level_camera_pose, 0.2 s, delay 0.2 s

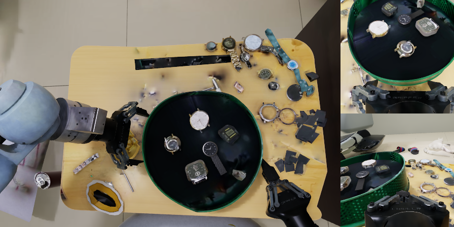R 155 618 2, -35 39 85, 93 10 34, 0. L -105 631 53, 52 85 -8, -14 -1 -99, 103. Camera 694, -8 98 18, 100 8 0
R539655250465539585593510534000 L474658263552585492486499401103

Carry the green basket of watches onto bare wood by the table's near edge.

R539658245464539585593512534000 L485661258555583489480500402103
